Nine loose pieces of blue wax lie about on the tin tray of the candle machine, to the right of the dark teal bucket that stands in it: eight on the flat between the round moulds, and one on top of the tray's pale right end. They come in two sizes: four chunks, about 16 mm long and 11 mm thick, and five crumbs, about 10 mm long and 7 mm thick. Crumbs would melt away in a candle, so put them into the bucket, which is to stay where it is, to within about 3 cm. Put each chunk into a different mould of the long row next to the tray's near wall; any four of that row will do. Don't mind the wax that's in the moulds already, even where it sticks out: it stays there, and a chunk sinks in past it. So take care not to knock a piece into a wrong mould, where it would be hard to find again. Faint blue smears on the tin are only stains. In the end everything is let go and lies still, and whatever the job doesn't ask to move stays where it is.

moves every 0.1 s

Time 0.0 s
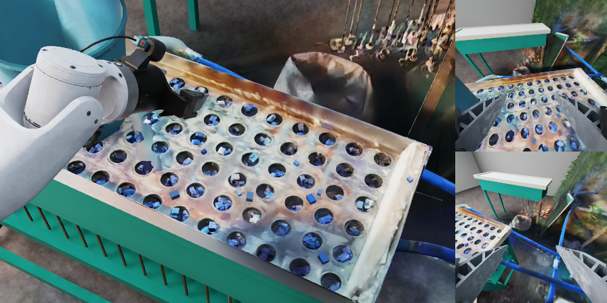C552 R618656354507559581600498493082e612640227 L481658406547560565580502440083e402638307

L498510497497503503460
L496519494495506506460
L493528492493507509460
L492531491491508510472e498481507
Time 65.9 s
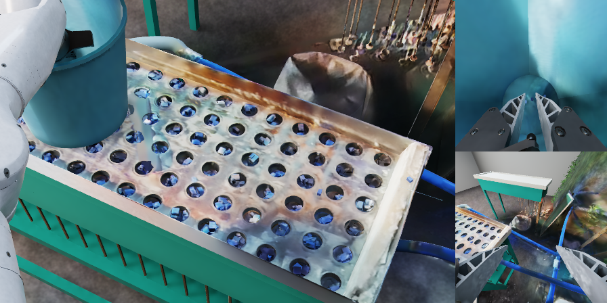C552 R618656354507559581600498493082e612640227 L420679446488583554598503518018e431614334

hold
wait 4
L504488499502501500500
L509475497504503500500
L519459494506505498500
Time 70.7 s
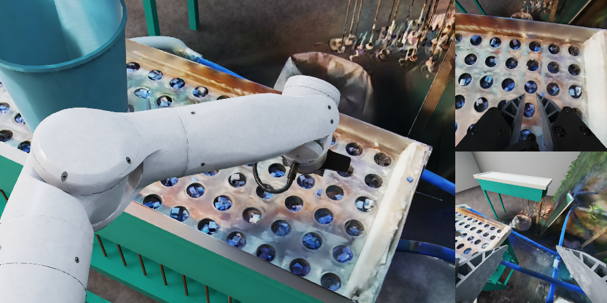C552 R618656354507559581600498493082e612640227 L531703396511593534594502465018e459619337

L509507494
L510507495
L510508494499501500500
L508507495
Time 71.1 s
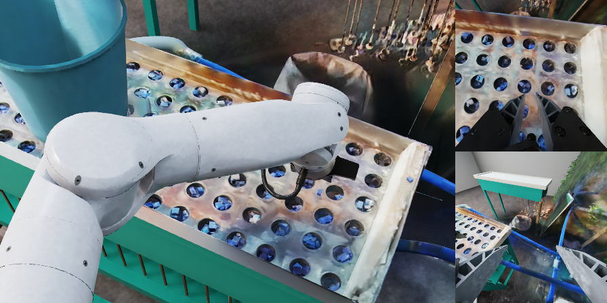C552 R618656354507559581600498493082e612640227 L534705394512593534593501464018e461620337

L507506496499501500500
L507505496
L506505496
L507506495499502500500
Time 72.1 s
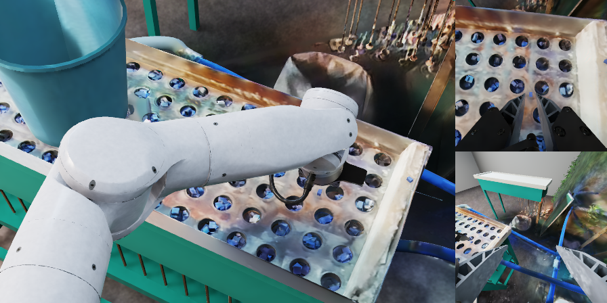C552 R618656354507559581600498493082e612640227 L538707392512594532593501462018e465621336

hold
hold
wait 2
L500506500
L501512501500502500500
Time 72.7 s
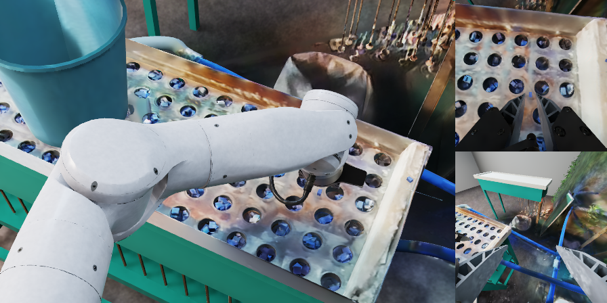C552 R618656354507559581600498493082e612640227 L538709393513594532592501461018e465622336

L500516501
L500515501500502500500
L500511501
L500507501
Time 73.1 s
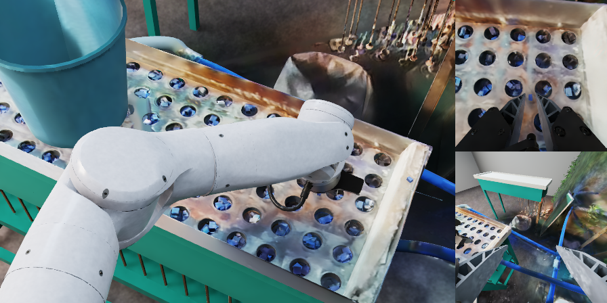C552 R618656354507559581600498493082e612640227 L538713393514594532591501459018e466625336

L500503501500499500482
L500501500500500500482
L500500500500500500493
L500500500500500500495
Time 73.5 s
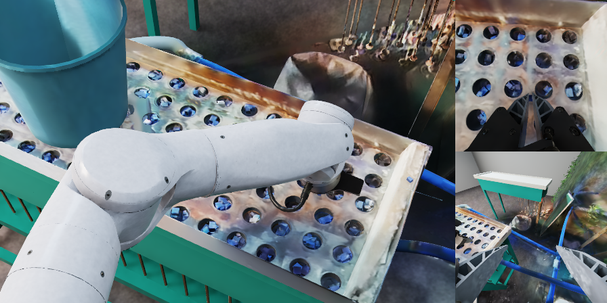C552 R618656354507559581600498493082e612640227 L538714393514594532591501459005e467625335

L500500500500500500495
L500500500500500500495
L499482497
L498464495
L500469499
L500487502
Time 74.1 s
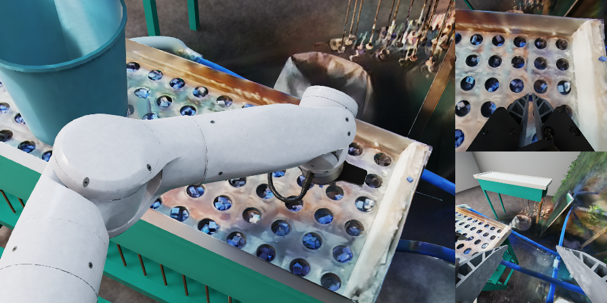C552 R618656354507559581600498493082e612640227 L538706392513594532591501459005e463620337

hold
hold
hold
L490491506501499500495
L481484512501498500495
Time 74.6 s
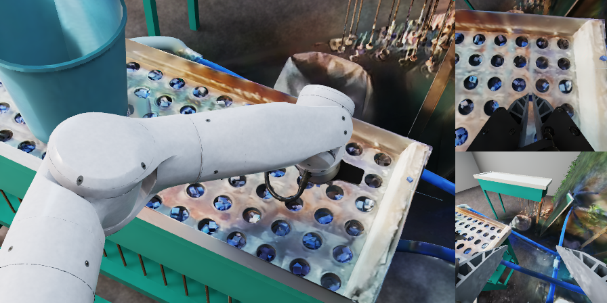C552 R618656354507559581600498493082e612640227 L535704393513594532591501459005e461619337

L469474521502497500495
L462468525502496499495
L458464527503496499495
L458463526503496499495
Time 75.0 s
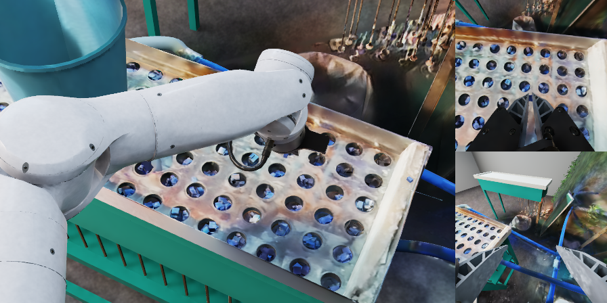C552 R618656354507559581600498493082e612640227 L522694400512593535593502463005e451614337

L459463525504495499495
L458463525504495499495
L458463523504495499495
L458462523505495499495
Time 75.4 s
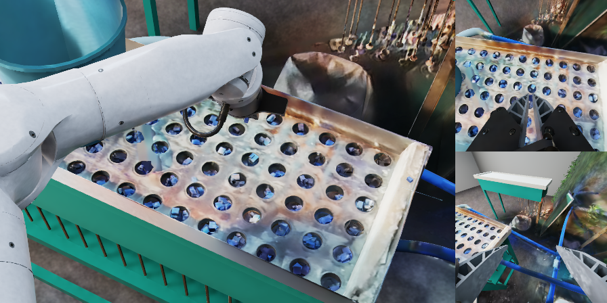C552 R618656354507559581600498493082e612640227 L503679410510591540595503470005e437608335

L458463522506495499495
L457463522506495499495
L458465521506495499495
L460467520506495499495
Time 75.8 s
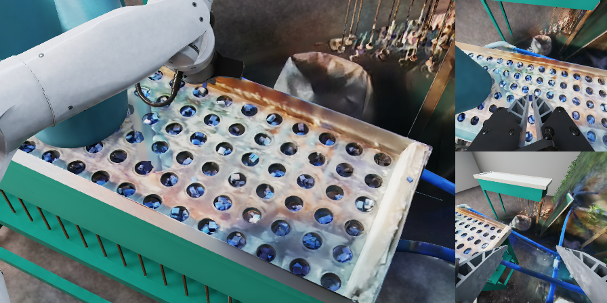C552 R618656354507559581600498493082e612640227 L486666418507587548597505477005e427604331

L467473517505496499495
L471476515505496499495
L472479514504496499495
L471480515504496498495
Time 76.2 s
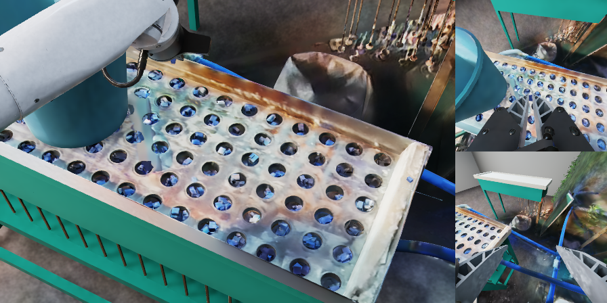C552 R618656354507559581600498493082e612640227 L474657423505584553598506482005e421602328

L471481516504496498495
L469482516504496499495
L469484516504496499495
L469486516504495499495
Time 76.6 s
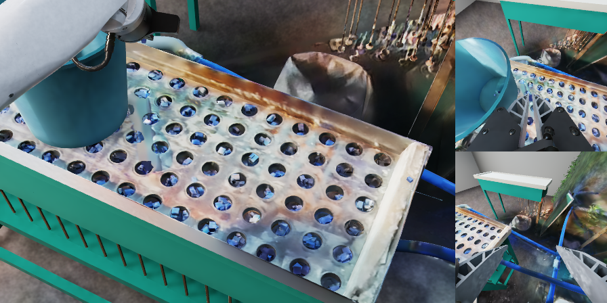C552 R618656354507559581600498493082e612640227 L462652429503581558599505488005e417602326

L468489517504495498495
L468490517504496498495
L466494517503495499495
L467498517503495499495e499496499
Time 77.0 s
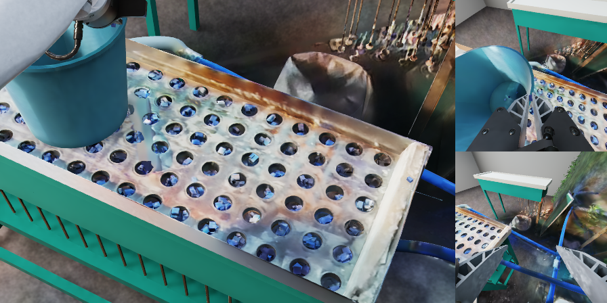C552 R618656354507559581600498493082e612640227 L451649434501579562600504493005e415602325

L468504517502495499495e500497500
L465506517502495500495
L469511517501495499495
L472518515500495499495
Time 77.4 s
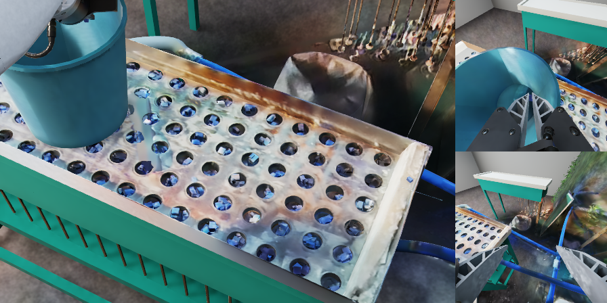C552 R618656354507559581600498493082e612640227 L437652442498577564600502500005e416603326

L474523512500495500495
L476526510499495500495
L480530508498495500495
L482532507498495500495
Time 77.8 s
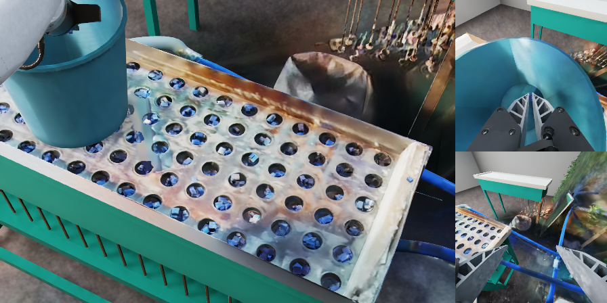C552 R618656354507559581600498493082e612640227 L427662445494578563600502507005e419606328

L486532504497496500495
L489528502496496500495
L493522502496496500495
L497513501
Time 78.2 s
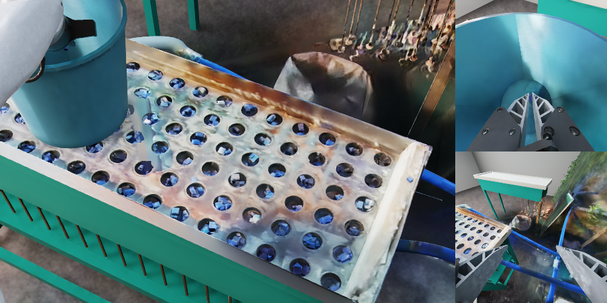C552 R618656354507559581600498493082e612640227 L423672446491581559599502512005e425610331

L498511500
L498511499498499500495
L497512499497498500495
L499509500
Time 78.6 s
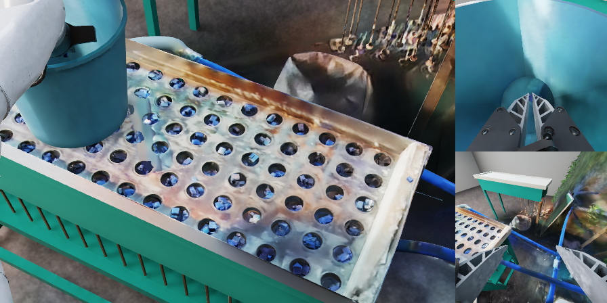C552 R618656354507559581600498493082e612640227 L422676446490582556599502514005e428612332

L499509500498499500495
L498509500
L499508500498499500495
L498508500
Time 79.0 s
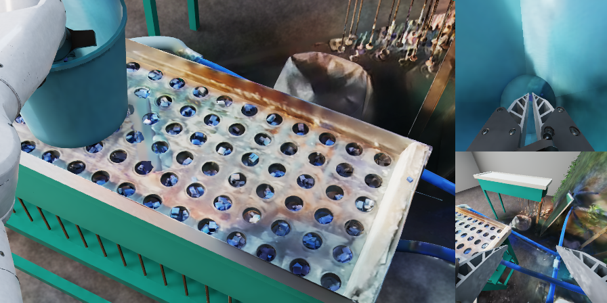C552 R618656354507559581600498493082e612640227 L422679446490583554599502515005e431614334

L499505500499499501516
L500503500500499501516
L501500500500500500512
hold
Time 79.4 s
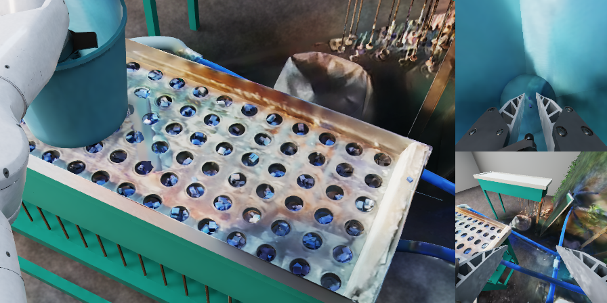C552 R618656354507559581600498493082e612640227 L422680446490584554599502516020e433615334

hold
hold
hold
hold
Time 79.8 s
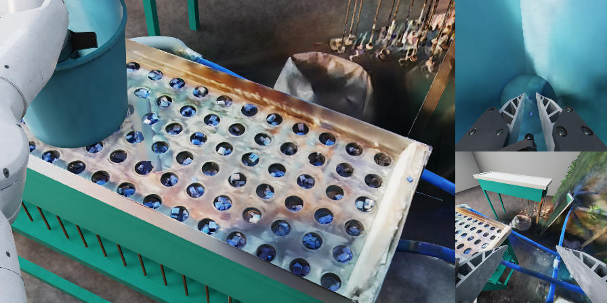C552 R618656354507559581600498493082e612640227 L422680446490584554599502516020e433615334

hold
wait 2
L503488500501501500500
L506476499
L515459498504503499500
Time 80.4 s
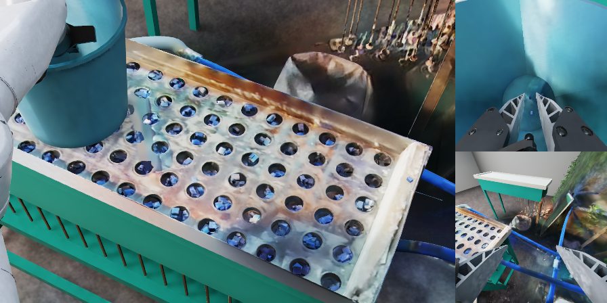C552 R618656354507559581600498493082e612640227 L423674445489583555599503515020e429611333

L522449496505504499500
L530447493505505498500
L536451491505506498500
L538465489505505499500
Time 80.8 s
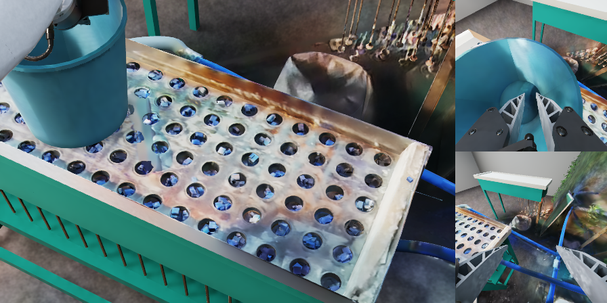C552 R618656354507559581600498493082e612640227 L434655442493580560600502509020e420604328

L536476489504504499500
L533484489503505499500
L533489489503505499500
L535494488503504500500
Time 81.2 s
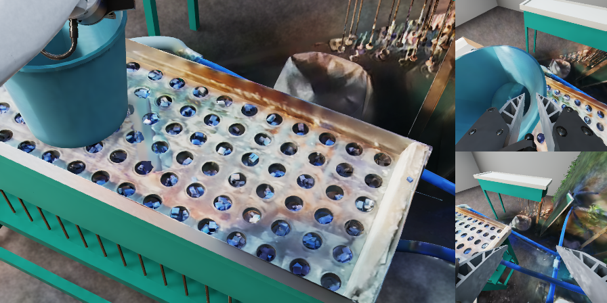C552 R618656354507559581600498493082e612640227 L446650438497577564600501504020e417602326

L536496488503504500500
L536499488503505500500
L535503487503505500500
L534505487502505500500
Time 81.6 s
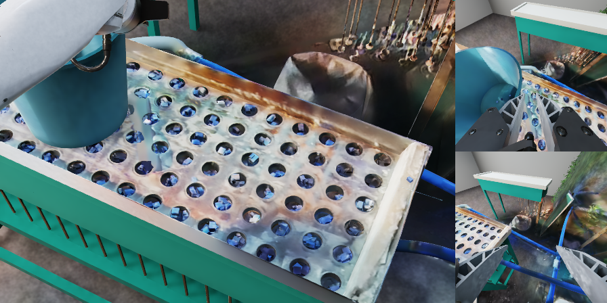C552 R618656354507559581600498493082e612640227 L460650434500574567600501498020e416602326

L534508486502505500500
L535510486502505500500
L536511486501505500500
L535512487501505501500
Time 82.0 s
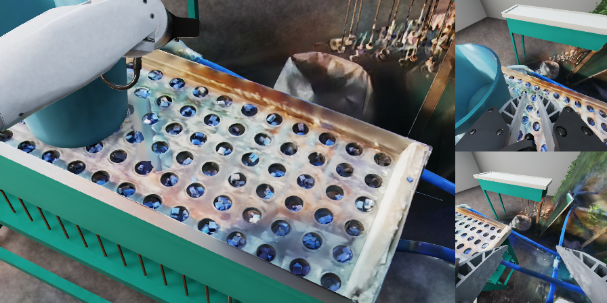C552 R618656354507559581600498493082e612640227 L473653430504572569600501492020e418603327

L536514486502506501500
L534514486502506501500
L532516486500506501500
L534516486500506501500
